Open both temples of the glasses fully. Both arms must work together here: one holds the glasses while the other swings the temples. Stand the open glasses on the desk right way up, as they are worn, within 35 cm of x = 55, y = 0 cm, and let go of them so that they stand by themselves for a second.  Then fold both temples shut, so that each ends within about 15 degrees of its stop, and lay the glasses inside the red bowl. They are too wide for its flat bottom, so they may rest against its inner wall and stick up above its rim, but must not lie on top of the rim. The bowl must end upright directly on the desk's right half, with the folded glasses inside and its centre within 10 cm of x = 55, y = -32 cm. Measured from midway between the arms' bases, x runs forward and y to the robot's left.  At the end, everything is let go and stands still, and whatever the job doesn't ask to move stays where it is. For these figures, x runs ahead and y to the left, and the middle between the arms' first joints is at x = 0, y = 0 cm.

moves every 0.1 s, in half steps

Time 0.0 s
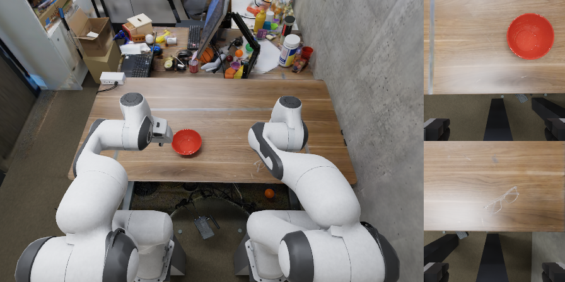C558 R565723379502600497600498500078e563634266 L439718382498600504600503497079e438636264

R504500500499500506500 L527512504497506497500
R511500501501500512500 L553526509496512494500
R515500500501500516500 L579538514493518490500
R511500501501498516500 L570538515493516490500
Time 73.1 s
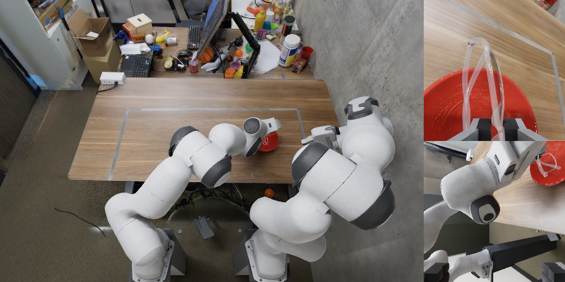C558 R596717378414551500551586499077e572629304 L572774433536583543589456510010e494671343

L508556497496496509491
L506538501497498505491
L504524502
L501512503
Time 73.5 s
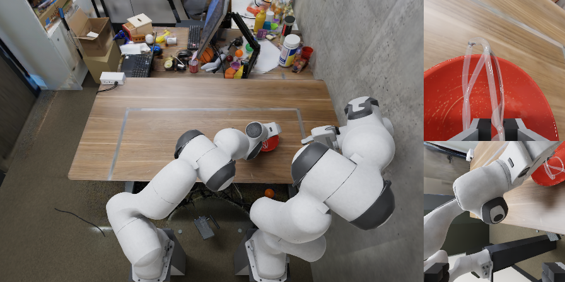C558 R596717378414551500551586499077e572629304 L573780432534584543590458511010e497676343

L500504504
L499500502497498501515
L499500502497498501515
L497500501497498501514
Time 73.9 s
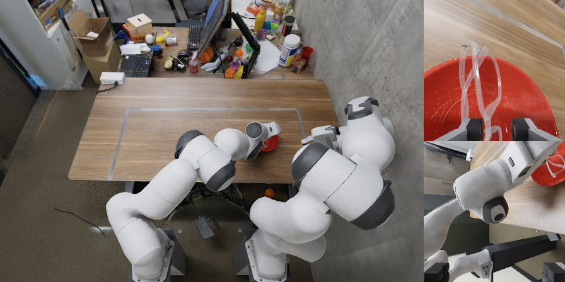C558 R596717378414551500551586499077e572629304 L573780433534583544590458511024e497676343

L498502499
hold
hold
hold
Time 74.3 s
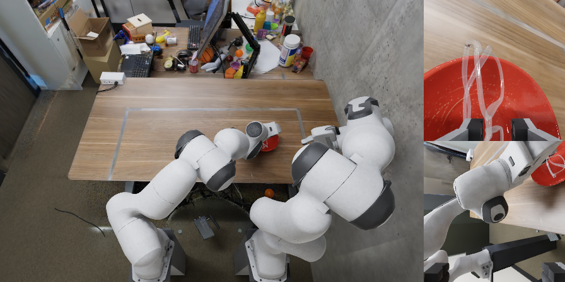C558 R596717378414551500551586499077e572629304 L573780433533584543590459511023e498676343

hold
hold
hold
L494486493
L491474487
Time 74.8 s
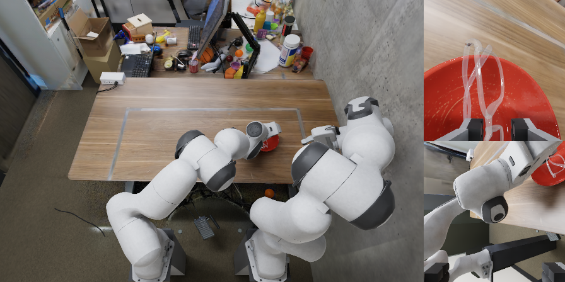C558 R596717378414551500551586499077e572629304 L573780433533584543590459511023e498676342

L481450474
L473426459
L462402434497500501540
L454386413497500501540
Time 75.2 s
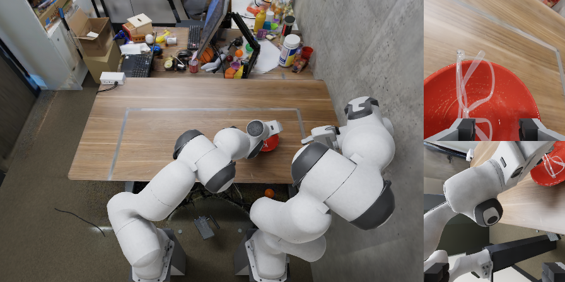C558 R596717378414551500551586499077e572629304 L573773430534583544590458511047e496670338

L450376393496500500540
L445374380495500502520
L450410402493500501509
L456446429493500501500
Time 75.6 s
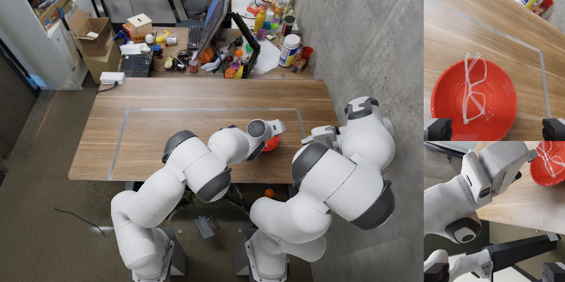C558 R596717378414551500551586499077e572629304 L570756418534583544590458511075e492656328

L461480456495500502500
L467500476
L474506484
L482502483
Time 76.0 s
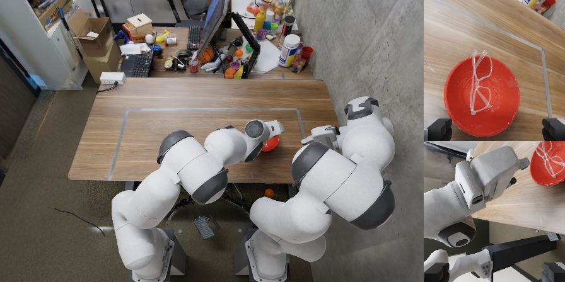C558 R596717378414551500551586499077e572629304 L567755416533584543590459512075e489653326

L487498485
L491492487
L494490493
L497490497
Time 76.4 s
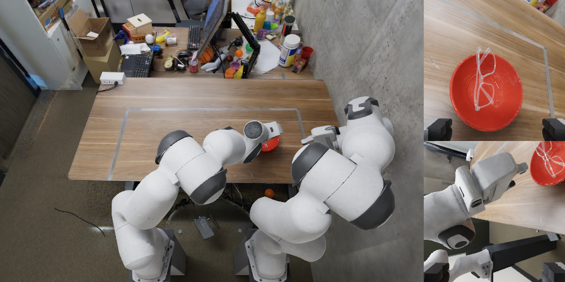C558 R596717378414551500551586499077e572629304 L566755414533585542590459512075e489652325

L498494499
hold
L501504503
L503504503
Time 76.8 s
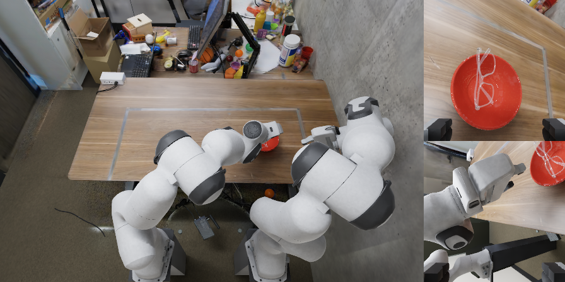C558 R596717378414551500551586500077e572629304 L565754414533584542590458512075e488651325

L503504503
L503504503
L503504503
L503504503
L503504503
L503504503
L503504503
L503504503
L503504503
L503504503
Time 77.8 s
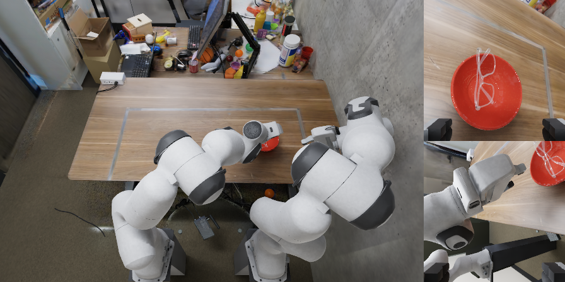C558 R596717378414551500551586500077e572629304 L565754414533584542590459512075e488651325

L503502503
L503500503
L503500503
L503498503
L503498503
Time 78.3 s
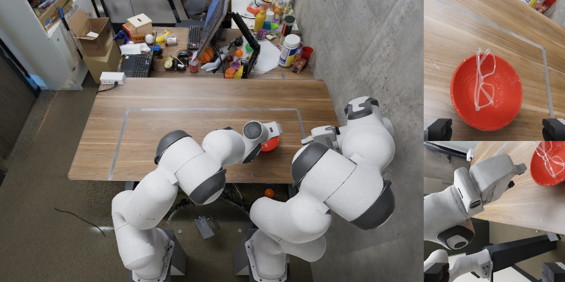C558 R596717378414551500551586500077e572629304 L565755414533584543590459511075e488651325

hold
hold
hold
hold
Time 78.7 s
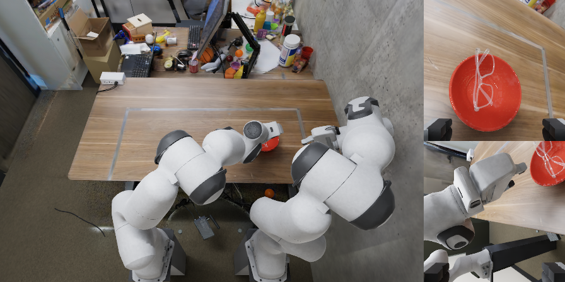C558 R596717378414551500551586500077e572629304 L566755414533584543590459511075e488651325

hold
hold
hold
hold
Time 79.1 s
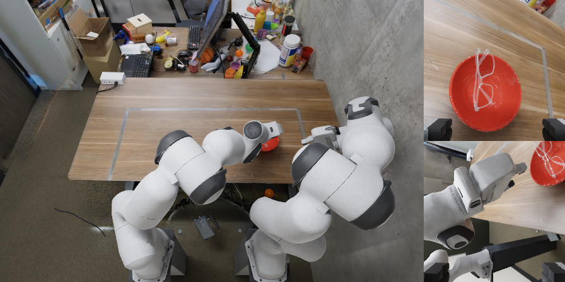C558 R596717378414551500551586500077e572629304 L566755414533584543590459511075e488651325

hold
hold
hold
hold
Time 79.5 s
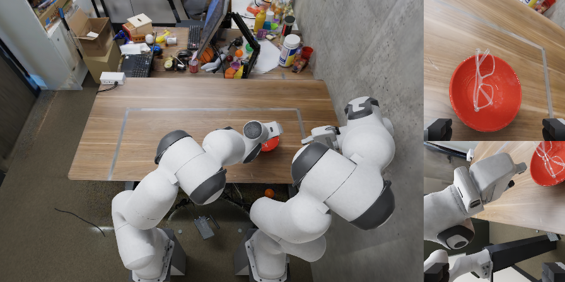C558 R596717378414551500551586500077e572629304 L566755414533584543590459511075e488651325

hold
hold
hold
hold
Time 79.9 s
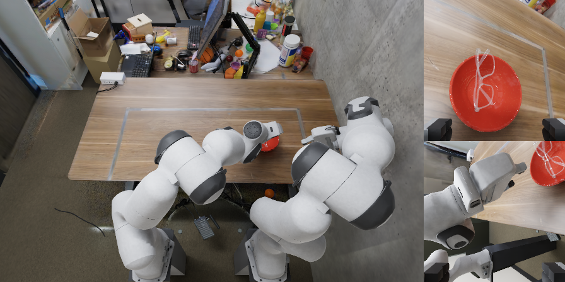C558 R596717378414551500551586500077e572629304 L566755414533584543590459511075e488651325

done
